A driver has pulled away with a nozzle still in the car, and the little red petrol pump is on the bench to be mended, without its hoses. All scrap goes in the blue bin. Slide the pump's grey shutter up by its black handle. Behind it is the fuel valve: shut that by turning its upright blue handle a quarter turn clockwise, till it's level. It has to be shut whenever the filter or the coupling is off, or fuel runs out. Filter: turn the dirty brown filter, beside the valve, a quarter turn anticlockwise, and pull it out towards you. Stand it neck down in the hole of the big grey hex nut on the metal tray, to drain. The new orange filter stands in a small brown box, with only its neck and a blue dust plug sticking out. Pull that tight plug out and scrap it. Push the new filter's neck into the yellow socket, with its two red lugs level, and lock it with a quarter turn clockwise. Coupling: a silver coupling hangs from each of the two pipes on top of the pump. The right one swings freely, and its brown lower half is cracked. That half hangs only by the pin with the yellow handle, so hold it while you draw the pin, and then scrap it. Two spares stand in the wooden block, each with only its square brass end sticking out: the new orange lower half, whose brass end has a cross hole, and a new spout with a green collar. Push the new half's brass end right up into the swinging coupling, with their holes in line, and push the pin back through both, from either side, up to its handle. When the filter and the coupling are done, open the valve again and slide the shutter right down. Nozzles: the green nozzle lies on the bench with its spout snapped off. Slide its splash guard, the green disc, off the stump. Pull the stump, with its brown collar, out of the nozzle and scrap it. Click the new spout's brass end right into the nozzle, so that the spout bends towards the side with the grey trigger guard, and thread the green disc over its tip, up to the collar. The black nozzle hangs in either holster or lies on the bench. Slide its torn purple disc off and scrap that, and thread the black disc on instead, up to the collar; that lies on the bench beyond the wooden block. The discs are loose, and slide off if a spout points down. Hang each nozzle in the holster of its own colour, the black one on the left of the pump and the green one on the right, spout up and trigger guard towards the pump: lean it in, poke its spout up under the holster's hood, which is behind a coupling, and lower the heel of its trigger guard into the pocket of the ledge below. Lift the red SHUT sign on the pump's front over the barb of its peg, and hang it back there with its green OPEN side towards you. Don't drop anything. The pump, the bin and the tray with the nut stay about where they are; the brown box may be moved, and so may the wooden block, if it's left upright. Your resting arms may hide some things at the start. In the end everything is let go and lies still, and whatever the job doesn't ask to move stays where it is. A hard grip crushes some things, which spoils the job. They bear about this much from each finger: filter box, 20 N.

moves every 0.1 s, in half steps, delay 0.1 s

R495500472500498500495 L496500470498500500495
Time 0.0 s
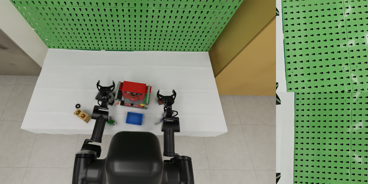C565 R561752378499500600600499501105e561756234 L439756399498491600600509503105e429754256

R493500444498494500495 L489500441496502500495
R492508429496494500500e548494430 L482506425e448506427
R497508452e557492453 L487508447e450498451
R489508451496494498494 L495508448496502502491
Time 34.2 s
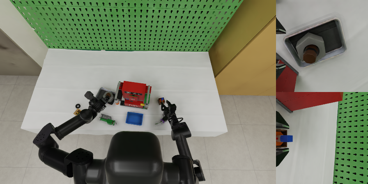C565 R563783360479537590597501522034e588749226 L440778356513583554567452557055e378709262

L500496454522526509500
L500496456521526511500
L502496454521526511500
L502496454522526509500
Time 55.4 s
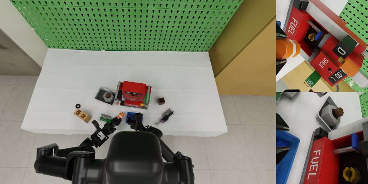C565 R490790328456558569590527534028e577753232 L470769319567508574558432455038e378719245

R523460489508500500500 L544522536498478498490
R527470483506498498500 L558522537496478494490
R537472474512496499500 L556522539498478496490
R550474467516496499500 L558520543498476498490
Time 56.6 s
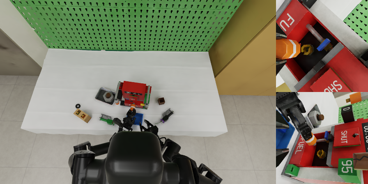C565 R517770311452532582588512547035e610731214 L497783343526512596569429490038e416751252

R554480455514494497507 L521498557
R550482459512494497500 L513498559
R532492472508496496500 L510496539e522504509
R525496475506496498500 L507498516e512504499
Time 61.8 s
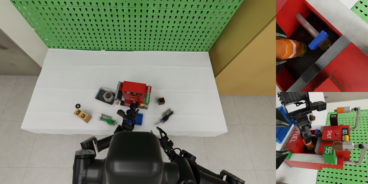C565 R535761298448517583585500553042e624709212 L500783359525511596570429490038e426752258

L500496508
L500498506
L500498506
L500498504
L500498504
L500498504
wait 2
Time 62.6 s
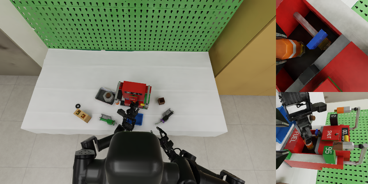C565 R535761298448517583585500553042e624709212 L501783360525511596570429490038e426752260

hold
L498498502503500516490
L498500502506500532490
L498500502506502538490
L498500502506500538490
L496498502506500538490
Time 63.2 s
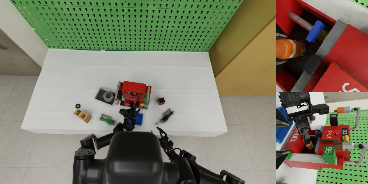C565 R535761298448517583585500553042e624709212 L501783360522514597586450488038e424750263

L496498502506500538490
L496498502506500540490
L498500502506500540490
L498498502506502538490
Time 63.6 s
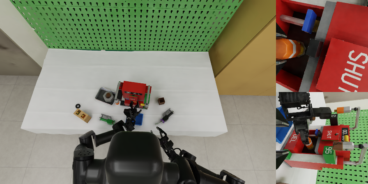C565 R535761298448517583585500553042e624709212 L500783360517515597596477487038e422748267

L498498502506502538490
L496498502506500538490
L496498502506500538490e495492512
L496498502506500540490e495492512
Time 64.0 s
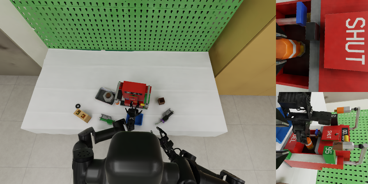C565 R535761298448517583585500553042e624709212 L500783360513516598599506486038e420745271

L496498502506500538490
L498496502506500538490
L498496502506500538490
L498496502506500538490
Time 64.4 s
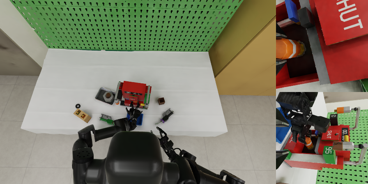C565 R535761298448517583585500553042e624709212 L500783360508515599593533487038e421743275

L498498502506500540490
L498498502508500540490
L498496502508500538490
L498496502506500538490
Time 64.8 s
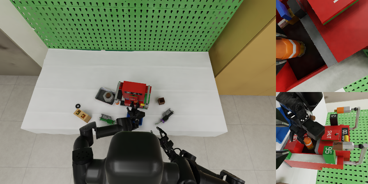C565 R535761298448517583585500553042e624709212 L499783360504513599580559489038e423741279

L498496502506500540490e516502505
L498496502505500524516e510506497
L498498502502500504516
L498498502500500500514
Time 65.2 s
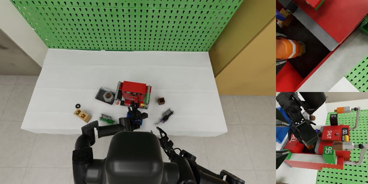C565 R535761298448517583585500553042e624709212 L499782361502510599569572491048e425741280

L498504498500500500505
L498504498
L498504496
L498504496
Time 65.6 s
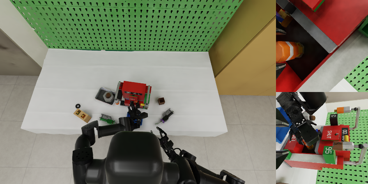C565 R535761298448517583585500553042e624709212 L499782361502510599569572491052e425741280

L498504496
hold
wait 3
R500500500500500500505 L498496470
R500500500500500500505 L495494442
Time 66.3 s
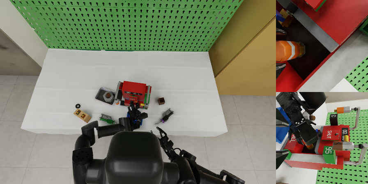C565 R535761298448517583585500553043e624709212 L498781359502509600569572492052e424741278

L495500442
L472504452494504496500e458510460
L450502459492504492500e433502450
L444506467492502492500
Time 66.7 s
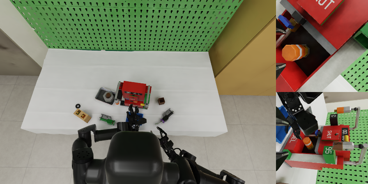C565 R535761298448517583585500553046e624709212 L494781348505512599571570488052e416742273

L443502473495504490500
L435500477495504490500
L427504474493504490500
L451504481494504494500e450480465
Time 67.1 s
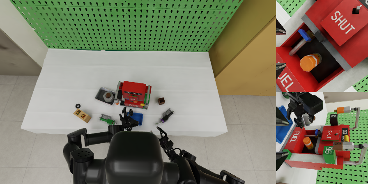C565 R535761298448517583585500553046e624709212 L482781343509515598576563483052e403738266

L449504481494504494496e452478465
L439500477495504488500
L425502476495504490500
L447502483496502494500
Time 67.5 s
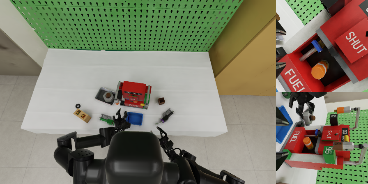C565 R535761298448517583585500553046e624709212 L469781338514518597580556478049e390730259

L449502483494504494500
L443502477493506490500
L425504474494504492500
L449506479494504494500
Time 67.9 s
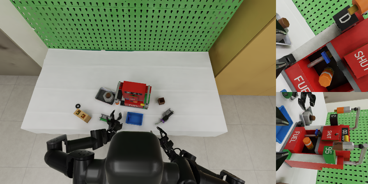C565 R535761298448517583585500553046e624709212 L460781334519520596583549474049e383723254

L449506481494504494495
L439504479495504490495
L423508474492504492500
L445508481494502496500
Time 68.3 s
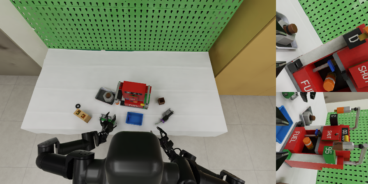C565 R535761298448517583585500553046e624709212 L449780330524522595585542468045e377714249

L445506481494502496500
L441504477493506490500
L423508474492504492500
L445508481496502496500
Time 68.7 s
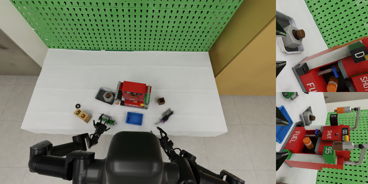C565 R535761298448517583585500553046e624709212 L438780326529523593587535464045e373707246

L447506481494502494500
L439502479493506490495
L423506476492504492500
L447506483496502496500
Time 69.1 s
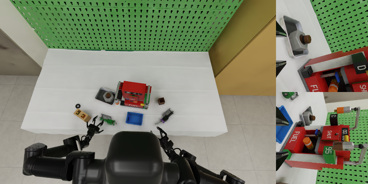C565 R535761298448517583585500553046e624709212 L426780322534525591588527460041e371701243

L447506487494504494495
L437504489493506488500
L419506488494504492500
L446506489496502496500
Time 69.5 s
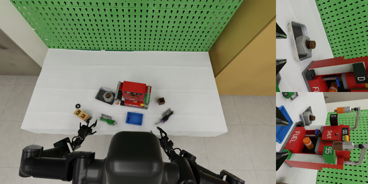C565 R535761298448517583585500553046e624709212 L415781319540525588588518456037e370699242

L446506497494502494494
L438502501493506488494
L428504500495506490500
L448504499496504494500
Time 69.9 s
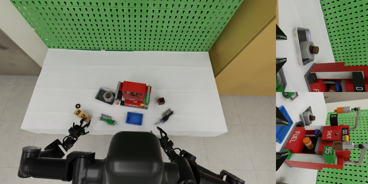C565 R535761298448517583585500553046e624709212 L402780319545525586587510452032e370698241

L460506502496502496494
L464502504496502494494
L466502502496502494495
L474504503
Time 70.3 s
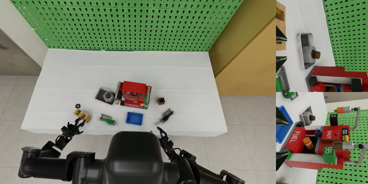C565 R535761298448517583585500553046e624709212 L394781319547526584586505450026e370699241

L478504501498502496500
L482502501
L486502501498502498500
L488502503
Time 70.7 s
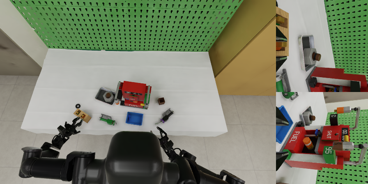C565 R535761298448517583585500553046e624709212 L391781319549526583586502449026e370700241

L486502503498500498500
L486502503
L490502503500500498500
L496502502
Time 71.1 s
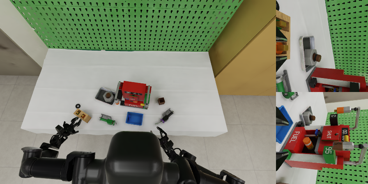C565 R535761298448517583585500553046e624709212 L388781320550526583586501448026e370700241

hold
hold
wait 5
L515510525
L528522548
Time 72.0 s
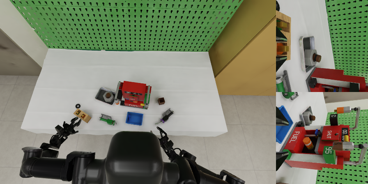C565 R535761298448517583585500553046e624709212 L389782321550526583586500449026e371702242

L529514550
L520506537
L509502520
L504500508
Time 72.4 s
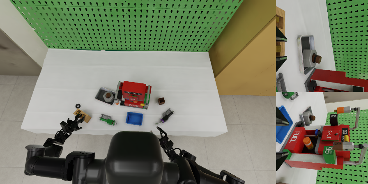C565 R535761298448517583585500553046e624709212 L393785328550525583586500448026e372705243

hold
hold
L500500502500500500474
L500500500500500500474
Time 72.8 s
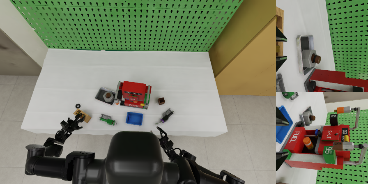C565 R535761298448517583585500553046e624709212 L393785328550525583586500448015e372705244

L500500500500500500485
L500500500500500500486
L500500500500500500486
L500500500500500500486
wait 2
L500482500
L500464500
L498454500
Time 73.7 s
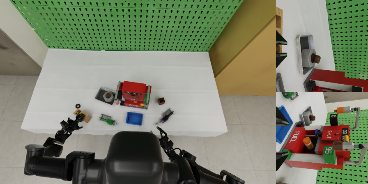C565 R535761298448517583585500553046e624709212 L393782328550525583586500448014e371702243

L498452502
L498444502
L498436502
L498458500
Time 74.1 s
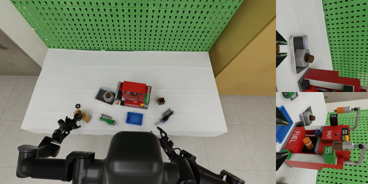C565 R535761298448517583585500553046e624709212 L393771328550525583586500449014e369694242

L498484500
hold
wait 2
R490500505504490498500 L528488493502512504490
R479502511508478496500 L559480487506524508490
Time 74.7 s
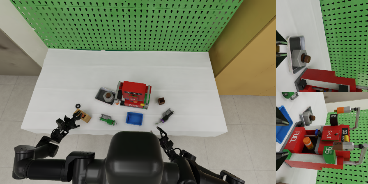C565 R533761298443516581581499558046e624710213 L398769327555526580582503443014e369690241

R483500515510478497500 L556478493508522506490
R483500515512478497500 L554478493506522506490
R479502515512476497500 L561478489506526508490
R483502515510480499500 L554476493508522506490
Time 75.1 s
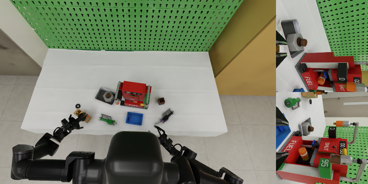C565 R529762300431512572571493570046e623712215 L409766325565526571572509431014e368688241

R481500515510480499500 L556478493508522506490
R479502515512476497500 L565478489508526506490
R483500517512478497500 L558476493508522506490
R483500517512478497500 L559478491508522506490
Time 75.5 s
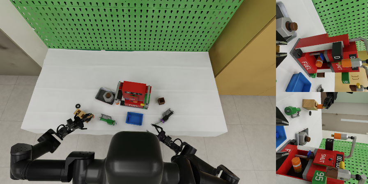C565 R525763302420509560559487580046e621718218 L421762322575527560558515420014e368686241

R479502517512476499500 L563478489508526508490
R481502517510480499500 L557480491506524506490
R481500517510480497500 L558480493508522506490
R477500515512474497500 L567482489508526508490
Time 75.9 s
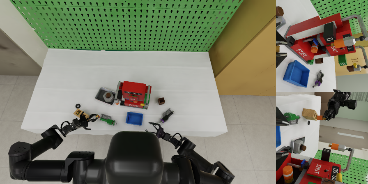C565 R521763303411507546544480588046e618724222 L433759319583529547542522412014e368686242

R481500517512478499500 L561482491506524504490
R483500519512480499500 L563484491508524504490
R479502515512476497500 L569490488508526506490
R481500517510480497500 L563486491508522504490
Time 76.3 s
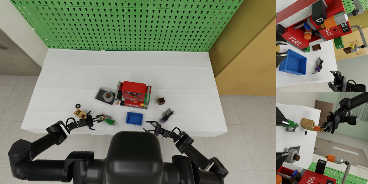C565 R516764305405505530527473592046e614730228 L446757316589532532523528407014e369687243

R481500517510478499500 L563490491508524504490
R477500515512474499500 L569494488508528506490
R481498519510480499500 L563492491506524504490
R481498519512480499500 L563492491506524504490
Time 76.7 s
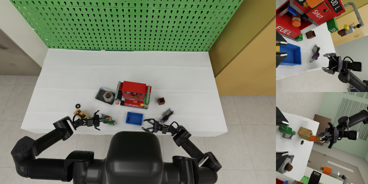C565 R512765308401506514511466593046e608735236 L459757313592536517505532405014e369692247

R479502517512474497500 L569498490508526506490
R479500517510478497500 L565494491508522504490
R481496519510480499500 L565496489508524504490
R479500517512476499500 L569500488508528506490
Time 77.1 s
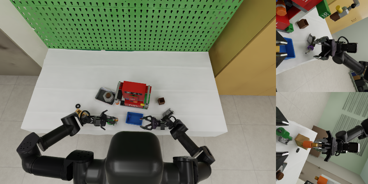C565 R508766309400507496494459591046e602739246 L471758311591541503486536408014e372699252

R479500517510480499500 L565496491506524504490
R479498519510478499500 L565496491508524504490
R479500515510476499500 L565500489508524506490
R479498517510480499500 L563498489506522504490e530550532
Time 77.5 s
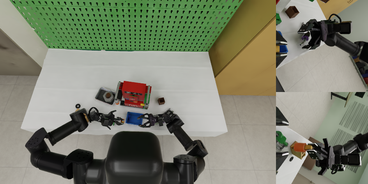C565 R504766311403510480478453585046e595741255 L483759308588546488468539413014e376706258

R489498511506490498500 L538496494504514500490e519536517
R496496508 L532498494502510500490
L530502492502512504490
L532498494502512502490
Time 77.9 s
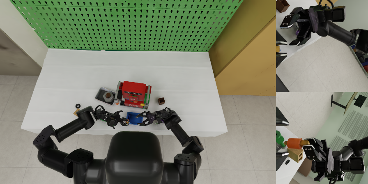C565 R503766313404511476474451583046e592742260 L491759307585549480458540418014e380713263

L526498493502510500490
L520502495502508500490
L516504497502506502490
L516502497502506502490
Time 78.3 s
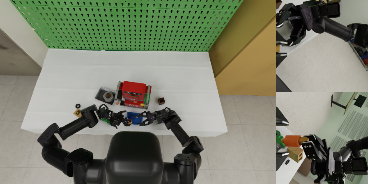C565 R503766313404511476474451583046e592742260 L494759306583550477454541421014e383715266

L516500497502506502490
L516502495500506502490
L512502497
L506502498
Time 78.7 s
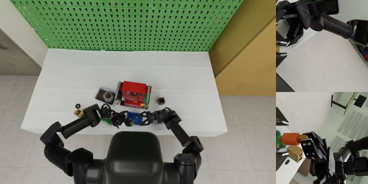C565 R503766313404511476474451583046e591742260 L497759305582551474450541423014e384717268

hold
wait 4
R484502497500498502500
R470504492
R466504490500498502500
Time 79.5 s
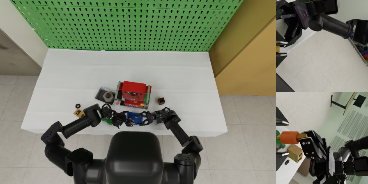C565 R500766312404510475473451583046e590742260 L497759305582551474450540423014e385717268

R474502493500498502500
R478504493
R482502495500500502500
R488502497
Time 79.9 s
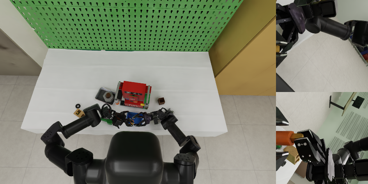C565 R496767311404509474473451583046e587743261 L497759305582551474450540423014e385717268

R488502495
R486502495
R484502493
R488502495
